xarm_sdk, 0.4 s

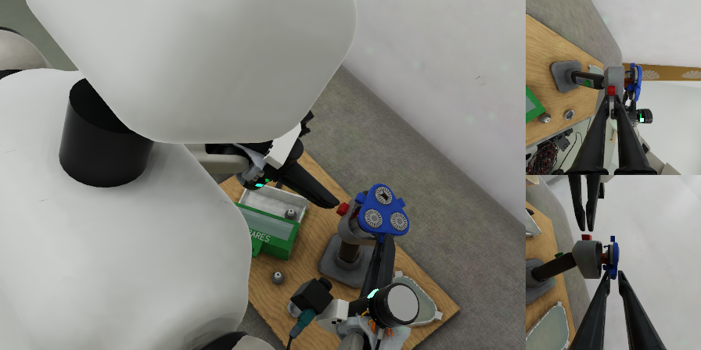R 278 -74 157, 74 66 11, 20 -37 91, 7. L 271 16 151, 43 -78 -45, 19 -41 89, 0. Camera -46 -261 819, 34 44 -83, 79 -61 0
right.set_servo_cartesian([278.5, -74.0, 157.5, 82.9, -24.0, 134.7])
right.set_gripper_position(134)
left.set_servo_cartesian([271.4, 15.6, 151.2, 116.7, -1.8, 28.1])
left.set_gripper_position(0)

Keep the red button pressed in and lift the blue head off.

right.set_servo_cartesian([272.6, -85.9, 167.8, 85.0, -31.6, 131.7])
right.set_gripper_position(0)
left.set_servo_cartesian([269.3, 20.9, 153.9, 116.7, -1.7, 28.2])
